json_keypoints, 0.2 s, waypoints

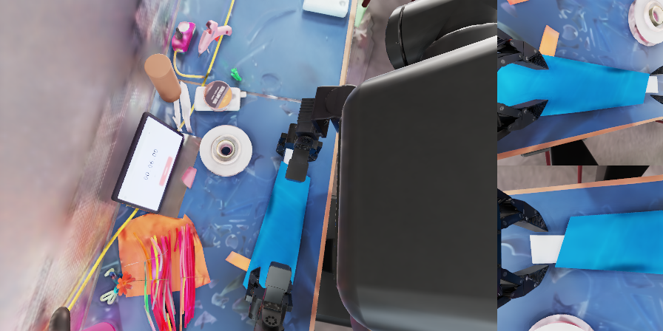R 107 -251 6, 0 2 -100, 100 -5 -1, 64. L 117 95 20, -2 -43 -90, -100 4 0, 58. Camera 187 43 925, 5 -25 -97, -98 -20 0
{"right": {"points": [107.1, -253.5, 125.8, 64.4, -249.0, 6.0, 148.7, -253.7, 5.5]}, "left": {"points": [118.7, 146.7, 128.2, 77.8, 96.6, 19.9, 155.6, 93.5, 19.9]}}

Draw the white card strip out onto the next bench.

{"right": {"points": [106.7, -254.1, 125.8, 65.5, -249.6, 5.9, 147.6, -253.2, 5.7]}, "left": {"points": [118.0, 147.4, 127.4, 77.8, 97.3, 19.1, 154.0, 94.5, 19.0]}}
